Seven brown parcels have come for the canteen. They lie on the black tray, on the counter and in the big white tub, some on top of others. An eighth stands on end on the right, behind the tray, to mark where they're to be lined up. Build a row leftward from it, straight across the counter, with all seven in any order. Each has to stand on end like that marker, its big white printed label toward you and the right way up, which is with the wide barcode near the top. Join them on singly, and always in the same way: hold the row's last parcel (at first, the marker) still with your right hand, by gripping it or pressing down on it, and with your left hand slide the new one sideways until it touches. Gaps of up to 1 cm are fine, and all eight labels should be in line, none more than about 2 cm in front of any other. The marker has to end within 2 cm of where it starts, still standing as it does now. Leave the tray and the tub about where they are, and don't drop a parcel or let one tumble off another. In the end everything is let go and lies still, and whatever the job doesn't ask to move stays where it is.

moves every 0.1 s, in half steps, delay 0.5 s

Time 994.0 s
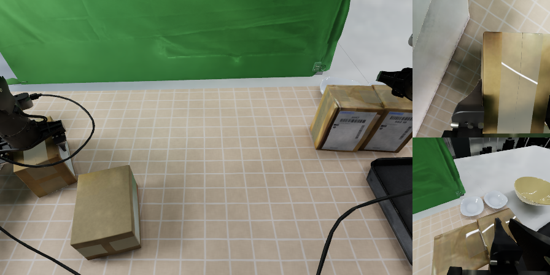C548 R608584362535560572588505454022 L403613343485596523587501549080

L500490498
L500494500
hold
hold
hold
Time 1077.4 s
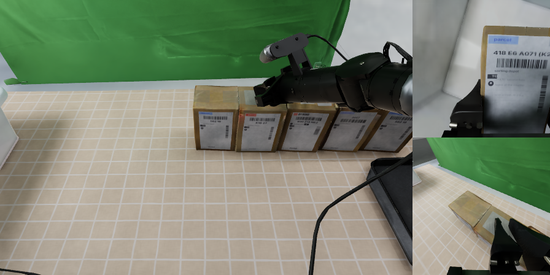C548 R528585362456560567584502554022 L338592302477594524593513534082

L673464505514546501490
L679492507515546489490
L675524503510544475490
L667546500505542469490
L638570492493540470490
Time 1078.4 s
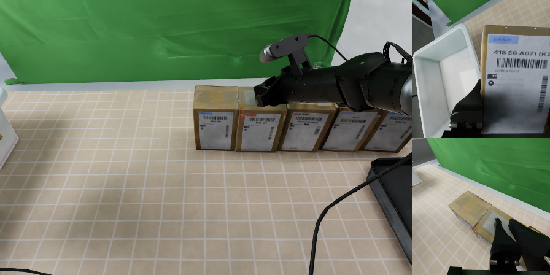C548 R528585362456560567584502554022 L402569308489586551591529471082

L518620476480536496490
L511582485488524499490
L503538494496510500490
L502512498
hold
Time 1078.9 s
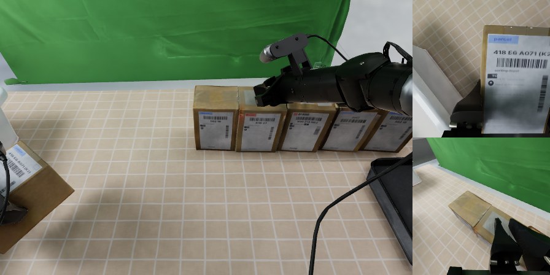C548 R528585362456560567584502554022 L418594304513594533581509443082

L504496498
L504496498
L504496498
L504496498
L502496500
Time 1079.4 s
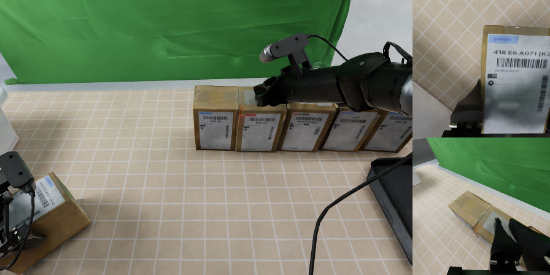C548 R528585362456560567584502554022 L421612300518596521571502430082

hold
hold
hold
hold
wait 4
R488496501498500502500 L500508498
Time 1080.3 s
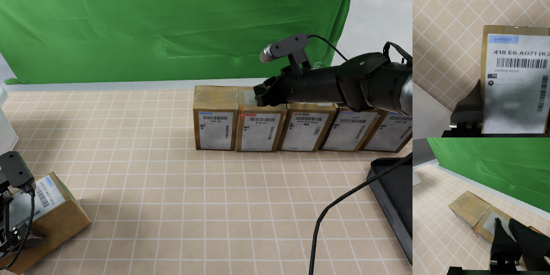C548 R528585362456560567584502554022 L421612300519596521571502429082

R476490500498498504500 L498518498
R438486503500490504500 L498526498
R406486504500480502500 L498532496
R382498504500476498500 L498526496500500500505
R378514503497474494500 L498516496
R404530500495480492500 L496516496500500500519
R432538500495486494500 L496516496500500502518
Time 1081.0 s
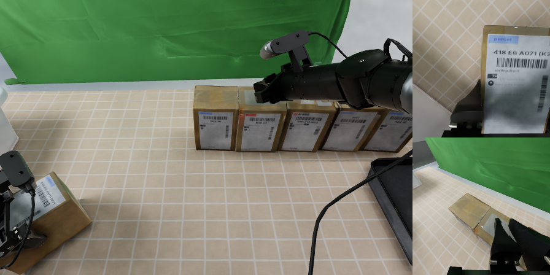C548 R527583363455559568585503553022 L421612300520596520570501429082

R462550499492492495500 L495502492500500502511
R478556500492496495500 L493486491
R486554499490498495500 L489452487
R490550499492498495500 L485422483
R492538497494498495500 L482408479
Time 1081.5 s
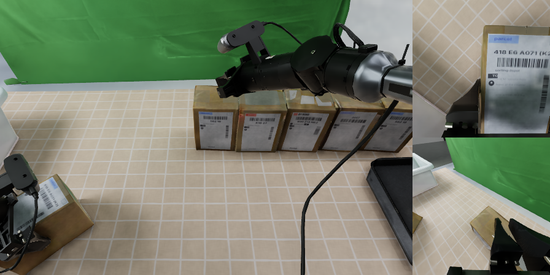C548 R506581364446558561576502565022 L421614300520596521570500428093

R492526497496496496500 L482408475
R492520497 L481426488503496506500
R492518497 L482444500507494507500
R492516497 L497462514505496508500
R492516497 L512472523501498506500
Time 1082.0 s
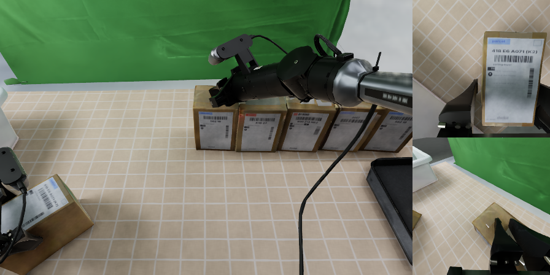C548 R504588364446562557575504566022 L420607300520595522570502428099

R494514497 L534488525491500507500
R494508499 L546504524481500508500
R496506498 L535522513477498512500
R496506498 L520530504475498516500
R498506496 L504522500485498513500
